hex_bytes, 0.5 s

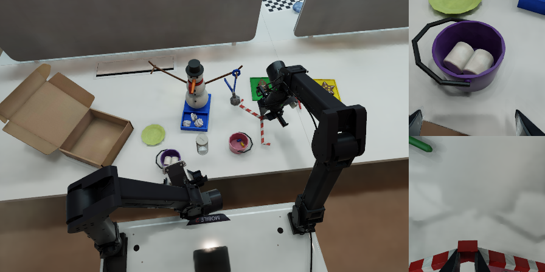R 207 741 505, -14 98 11, 44 16 -88, 15. L -111 778 282, -32 57 76, 92 0 39, 76. Camera 824, -2 87 49, 100 2 0

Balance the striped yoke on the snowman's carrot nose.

5636856B1993AF0532FFF800800800800800800232
